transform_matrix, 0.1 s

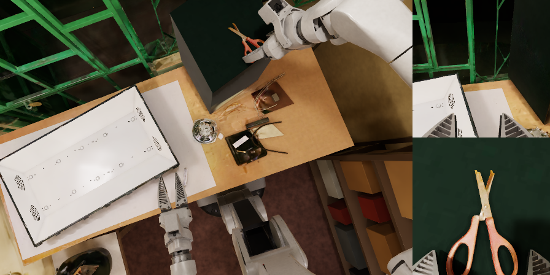R 666 -130 431, 30 16 -94, 48 -88 0, 94. L 351 260 306, 89 -3 -45, -5 -100 -3, 45. Camera 381 120 1167, 8 -3 -100, -28 -96 0
right matrix: 0.825 0.477 0.304 0.666 0.447 -0.879 0.165 -0.130 0.346 0.000 -0.938 0.431; gripper: 0.094
left matrix: 0.445 -0.048 0.894 0.351 -0.046 -0.998 -0.031 0.260 0.894 -0.027 -0.447 0.306; gripper: 0.045

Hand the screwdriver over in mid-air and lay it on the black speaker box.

right matrix: 0.810 0.506 0.297 0.653 0.475 -0.862 0.174 -0.136 0.345 0.000 -0.939 0.455; gripper: 0.095
left matrix: 0.511 -0.075 0.856 0.337 -0.062 -0.997 -0.050 0.258 0.857 -0.028 -0.514 0.277; gripper: 0.036
